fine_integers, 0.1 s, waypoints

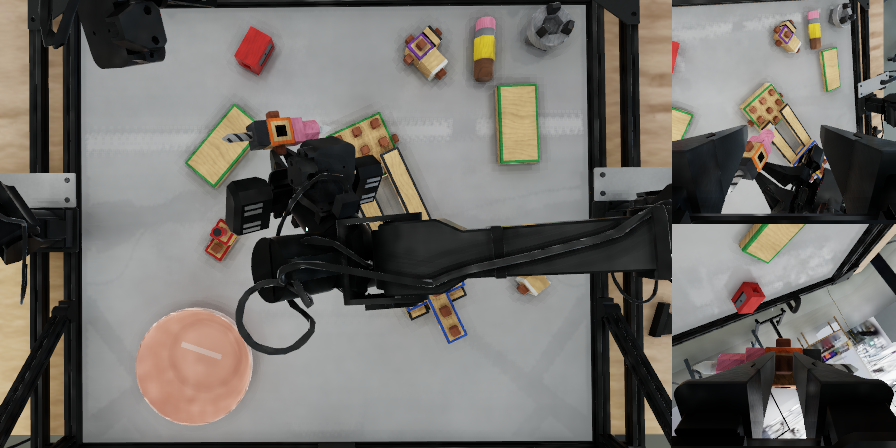R 83 64 187, 68 49 -54, -22 84 49, 13. L 205 90 339, 7 -57 -82, -18 -82 55, 53. Camera -5 -6 716, 1 1 -100, -1 -100 -1
8259,6363,18742,-89,22307,7107,1308,20487,8974,33887,25345,-2018,1611,5266

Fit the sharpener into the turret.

8244,6426,18826,-8,22252,7000,0,25347,7635,23977,27412,-3810,1732,5344
